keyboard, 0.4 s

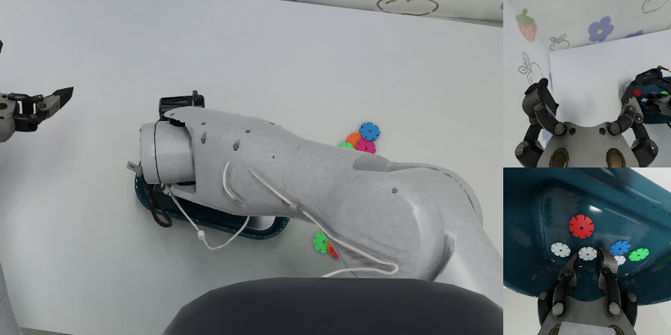R -81 999 169, 0 100 1, 100 0 9, 30. L -304 802 286, 25 57 78, 95 2 -32, 121. Camera 1020, 0 98 19, 100 0 0

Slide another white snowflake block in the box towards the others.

R> a4 f4 s2 q2 x11
